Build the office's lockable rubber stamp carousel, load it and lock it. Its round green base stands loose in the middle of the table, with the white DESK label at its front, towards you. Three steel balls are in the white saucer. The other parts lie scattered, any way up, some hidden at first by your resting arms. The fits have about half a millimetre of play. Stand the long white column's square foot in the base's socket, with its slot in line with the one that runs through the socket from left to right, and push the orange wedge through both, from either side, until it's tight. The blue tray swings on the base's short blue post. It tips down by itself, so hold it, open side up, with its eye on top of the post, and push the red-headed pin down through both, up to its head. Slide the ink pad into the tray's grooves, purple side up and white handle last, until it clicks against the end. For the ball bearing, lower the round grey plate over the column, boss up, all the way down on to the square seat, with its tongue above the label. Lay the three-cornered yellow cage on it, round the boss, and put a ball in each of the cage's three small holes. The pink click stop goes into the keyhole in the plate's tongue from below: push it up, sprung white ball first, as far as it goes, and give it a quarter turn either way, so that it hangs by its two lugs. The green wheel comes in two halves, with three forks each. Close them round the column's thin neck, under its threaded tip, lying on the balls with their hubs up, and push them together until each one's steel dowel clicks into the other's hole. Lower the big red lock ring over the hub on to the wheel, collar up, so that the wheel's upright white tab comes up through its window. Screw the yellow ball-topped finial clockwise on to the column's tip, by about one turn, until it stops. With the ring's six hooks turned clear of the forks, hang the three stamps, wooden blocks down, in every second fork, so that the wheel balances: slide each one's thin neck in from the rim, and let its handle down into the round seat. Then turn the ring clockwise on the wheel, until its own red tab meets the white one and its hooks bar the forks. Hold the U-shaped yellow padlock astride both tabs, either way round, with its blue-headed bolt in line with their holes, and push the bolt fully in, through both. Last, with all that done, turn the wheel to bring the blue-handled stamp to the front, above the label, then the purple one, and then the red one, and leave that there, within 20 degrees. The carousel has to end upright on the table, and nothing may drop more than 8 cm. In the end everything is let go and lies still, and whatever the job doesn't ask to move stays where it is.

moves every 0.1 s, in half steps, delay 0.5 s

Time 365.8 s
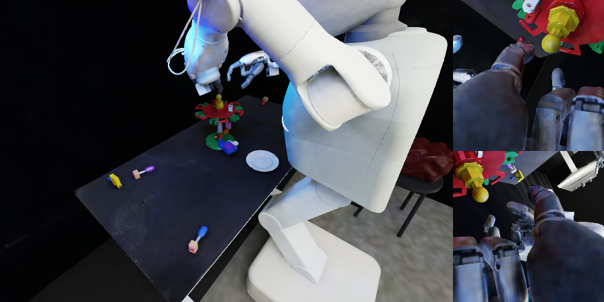C538 R511580466452579463576517437061e614497485 L487584460534589531432500573037e500498362

hold
hold
hold
L500504500e496502499
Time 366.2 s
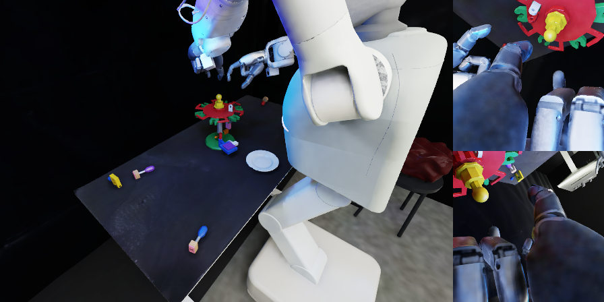C538 R511580466452579463576517437061e614497485 L486567449520596521423502564043e512484351

L501518496498502499500e485512497
L501536488498504496500e470526490
L500554483500504493500e456540482
L502566477499506492500e446554475
L502578470499506492500e441566469
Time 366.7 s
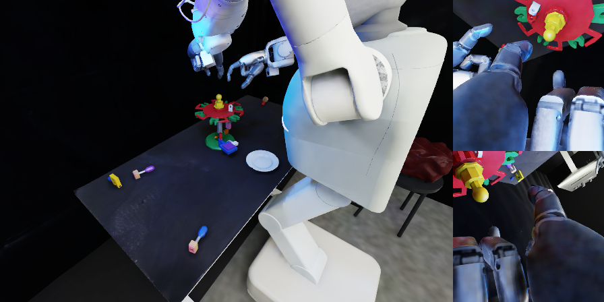C538 R511580466452579463576517437061e614497485 L486566448520596521423502563043e510485349

L502588464500504490500e441580462
L500594456503502490500e444592451
L499598447503500492500e454600441
L496602438502496494500e465604432
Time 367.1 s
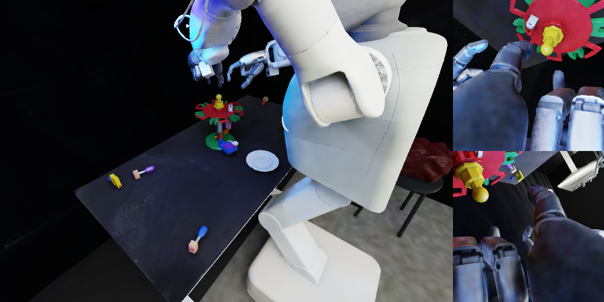C538 R511580466452579463576517437061e614497485 L486575445523595519425505566043e503492346

L493604428501492496500e482606423
L491602417501490498500e498602414
L489600403499486502500e517592409
L489596390497482508500e535580404
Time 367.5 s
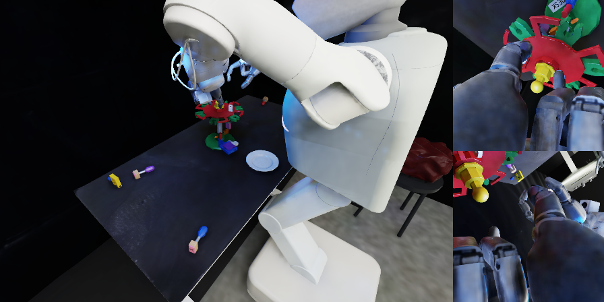C538 R511580466452579463576517437061e614497485 L486594437529594518428509569043e492509337

L487592379493482510500e550564405
L488584367489482512500e560546408
L490572359487482515500e568528414
L491558357484482515500e572510422
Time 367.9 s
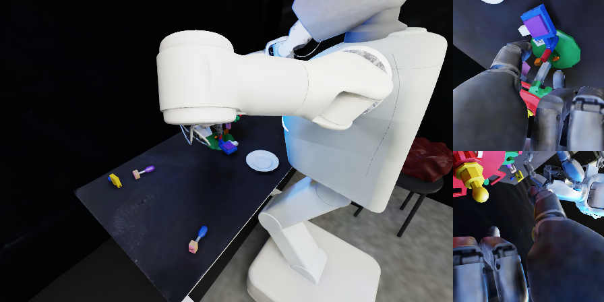C538 R511580466452579463576517437061e614497485 L485616420529593520424510565043e489530320

L494546356481484516500e572496432
L498536360478488516500e570486442
L499522376480490517500e563478454
L502512390482492514500e552474466
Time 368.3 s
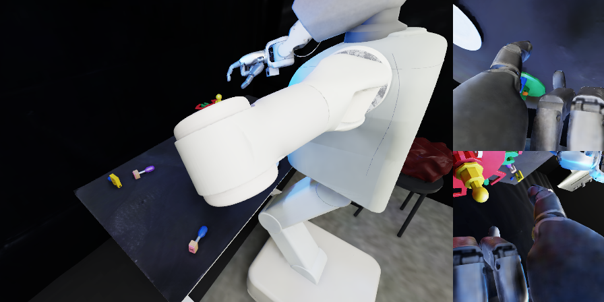C538 R511580466452579463576517437061e614497485 L482635394518597517416506555043e500543301

L502506410485494511500e543474475
L501502434487496508500e532480484
L502498464494498505500e519488491
L502500487e507494498
